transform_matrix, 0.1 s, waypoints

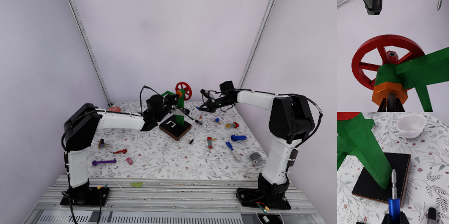R 436 -183 190, 27 79 -55, 87 -44 -20, 11. L 410 -29 297, 84 -54 6, 24 27 -93, 9. Camera -176 4 666, 77 2 -64, 1 -100 -2
right matrix: 0.404 0.874 0.271 0.436 0.430 -0.443 0.787 -0.183 0.807 -0.201 -0.555 0.190; gripper: 0.011
left matrix: -0.482 0.244 0.842 0.410 -0.799 0.273 -0.536 -0.029 -0.360 -0.931 0.064 0.297; gripper: 0.009

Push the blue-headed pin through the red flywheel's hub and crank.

right matrix: 0.423 0.870 0.252 0.436 0.270 -0.387 0.882 -0.157 0.865 -0.304 -0.399 0.233; gripper: 0.000
left matrix: -0.476 0.261 0.840 0.411 -0.801 0.266 -0.537 -0.032 -0.363 -0.928 0.082 0.298; gripper: 0.000
